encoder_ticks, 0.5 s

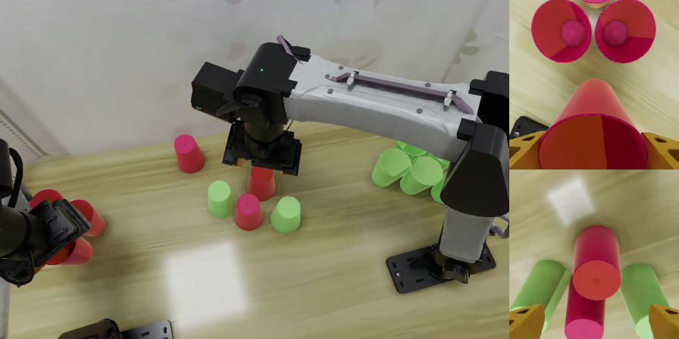R joints 51 113 101 -78 0 76, 238 -16 127, 0 1 -100, -42 -91 -1, 69. L joints 2 63 62 -83 -2 -27, 171 323 170, 10 5 -99, 49 -87 1, 59. Camera -5 61 713, 37 -10 -92, -25 -97 0
2628,3336,3200,1162,2050,2912,69,2074,2766,2753,1102,2023,1739,59

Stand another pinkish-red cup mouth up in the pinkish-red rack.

2625,3342,3122,1247,2049,2910,70,2087,2766,2646,1211,2025,1749,48
